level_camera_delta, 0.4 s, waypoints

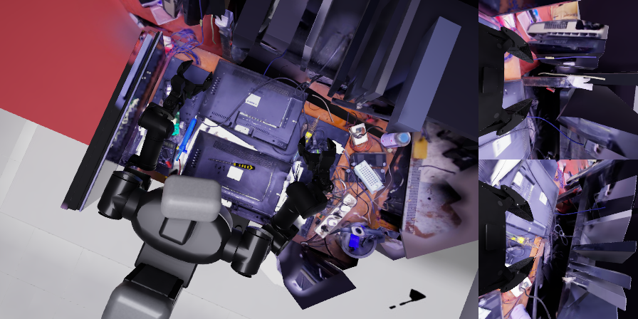R 323 1219 148, 8 56 82, 100 -2 -9, 92. L -155 1252 463, 50 30 82, 86 -1 -52, 92. Camera 1462, 0 100 4, 100 0 0

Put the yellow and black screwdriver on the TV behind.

R390513449473456497500
